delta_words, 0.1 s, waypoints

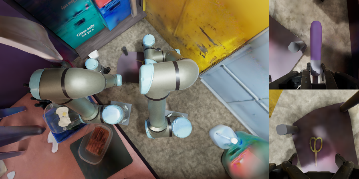R 14 1165 412, -1 100 1, -35 1 -94, 87. L -343 1156 262, 0 100 0, -86 0 -52, 26. Camera 1391, -8 99 11, 100 9 0

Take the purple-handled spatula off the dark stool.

R left 5 down 39 away 3 tipnear 1 ccw 1 L left 27 down 26 near 4 cw 4 close 25
